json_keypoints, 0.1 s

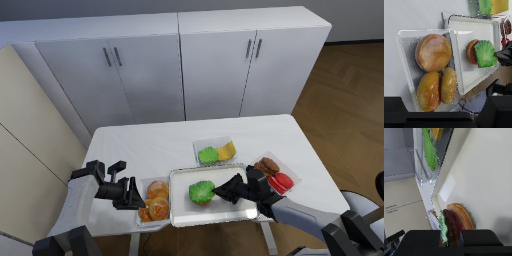R 280 -56 69, 56 69 -46, -39 -27 -88, 2. L 235 238 101, 14 -67 -73, -14 -74 66, 43. Camera -63 48 824, 68 -4 -73, -9 -100 -3
{"right": {"points": [213.6, -138.5, 124.7, 284.5, -52.6, 79.0, 276.0, -58.5, 59.8]}, "left": {"points": [218.1, 318.3, 188.8, 230.1, 214.6, 121.8, 239.1, 261.0, 80.8]}}

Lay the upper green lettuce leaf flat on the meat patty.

{"right": {"points": [233.9, -121.1, 165.7, 306.4, -43.8, 106.3, 290.0, -59.6, 77.4]}, "left": {"points": [218.0, 318.4, 188.6, 230.1, 214.7, 121.8, 239.0, 260.8, 80.9]}}
